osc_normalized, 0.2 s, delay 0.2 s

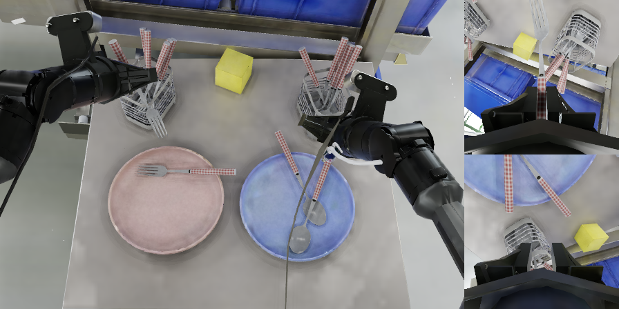R 397 -179 139, 53 19 -82, 17 93 33, 24. L 443 149 231, 63 -36 -68, 13 92 -37, 9. Camera -2 8 860, 44 -3 -90, 1 -100 3

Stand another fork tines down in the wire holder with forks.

[-0.052, -0.008, -0.058, -0.005, 0.105, -0.032, 0.46, 0.068, 0.005, 0.026, 0.095, -0.084, -0.088, 1.00]
